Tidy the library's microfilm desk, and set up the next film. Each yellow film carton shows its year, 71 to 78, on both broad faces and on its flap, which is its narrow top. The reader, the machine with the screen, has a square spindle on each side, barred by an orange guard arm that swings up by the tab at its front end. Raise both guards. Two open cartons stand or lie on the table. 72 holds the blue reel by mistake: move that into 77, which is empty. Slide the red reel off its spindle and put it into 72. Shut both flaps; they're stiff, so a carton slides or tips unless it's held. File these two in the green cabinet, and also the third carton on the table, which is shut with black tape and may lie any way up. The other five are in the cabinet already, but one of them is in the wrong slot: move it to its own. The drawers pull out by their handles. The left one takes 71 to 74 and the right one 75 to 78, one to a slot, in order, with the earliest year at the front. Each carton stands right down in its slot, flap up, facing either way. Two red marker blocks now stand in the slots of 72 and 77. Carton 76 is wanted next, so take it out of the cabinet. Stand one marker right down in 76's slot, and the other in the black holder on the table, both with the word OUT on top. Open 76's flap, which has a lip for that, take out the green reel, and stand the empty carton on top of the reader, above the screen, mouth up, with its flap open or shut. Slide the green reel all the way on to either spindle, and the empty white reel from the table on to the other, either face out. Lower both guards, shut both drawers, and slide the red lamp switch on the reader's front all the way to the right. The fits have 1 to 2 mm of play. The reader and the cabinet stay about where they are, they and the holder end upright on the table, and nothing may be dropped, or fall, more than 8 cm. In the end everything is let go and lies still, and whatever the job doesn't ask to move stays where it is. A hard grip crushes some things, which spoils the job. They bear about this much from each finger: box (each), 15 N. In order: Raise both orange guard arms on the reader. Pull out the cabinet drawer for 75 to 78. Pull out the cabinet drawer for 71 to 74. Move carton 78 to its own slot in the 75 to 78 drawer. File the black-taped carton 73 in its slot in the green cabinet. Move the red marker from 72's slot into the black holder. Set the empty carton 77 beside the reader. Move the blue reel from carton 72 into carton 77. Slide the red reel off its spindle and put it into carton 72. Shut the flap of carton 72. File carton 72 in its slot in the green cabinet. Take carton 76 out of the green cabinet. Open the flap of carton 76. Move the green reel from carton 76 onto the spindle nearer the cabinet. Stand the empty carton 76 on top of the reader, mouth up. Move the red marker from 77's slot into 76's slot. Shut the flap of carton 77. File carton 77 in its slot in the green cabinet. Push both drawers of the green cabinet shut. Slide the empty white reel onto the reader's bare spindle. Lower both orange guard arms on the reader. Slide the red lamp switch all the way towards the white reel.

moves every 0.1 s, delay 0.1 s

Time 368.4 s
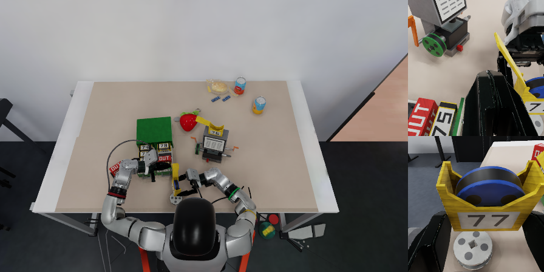C559 R473754337406520473475509596062e546741314 L470738357590537521526490404000e422726302

L513501499503502499500
L514495496
L513489489
L513483484
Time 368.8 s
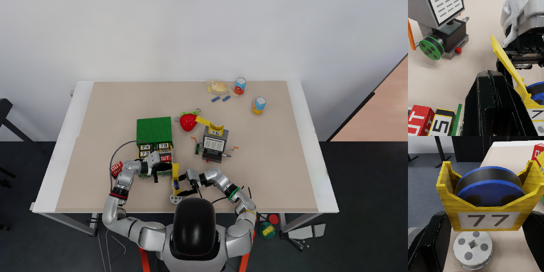C559 R473754337406520473475509596062e546741314 L473738356591536521526492404000e422727302

L512483479
L513484475
L512490473
L512494472
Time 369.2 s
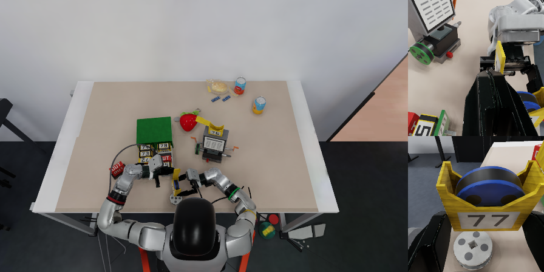C559 R473754337406520473474509596062e546741314 L476734349590537522526492404000e419725298

L510501472
L508505475
L506503484
L505504489
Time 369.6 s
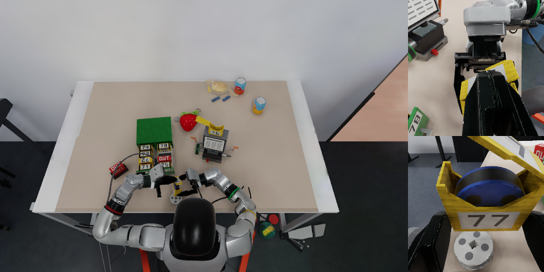C559 R473754337406520473474509596062e546741314 L478736340590537521526492404000e417725290

L503507491
L502510491
L501508493
L501506495
